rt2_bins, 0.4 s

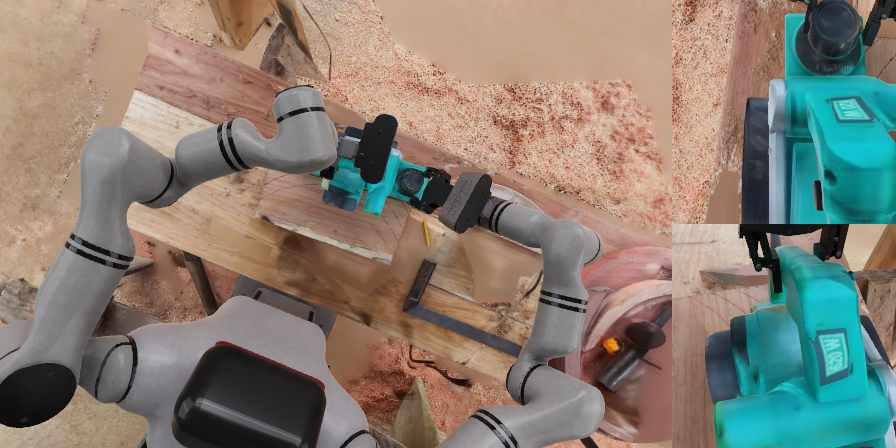R 398 -154 134, 4 59 -80, 100 -8 -1, 45. L 380 18 172, 2 -12 -99, -99 -13 0, 34. Camera 322 -4 920, -8 -4 -100, 39 -92 0

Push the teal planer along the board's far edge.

0 129 115 128 128 128 128 255 130 115 128 126 129 128 126
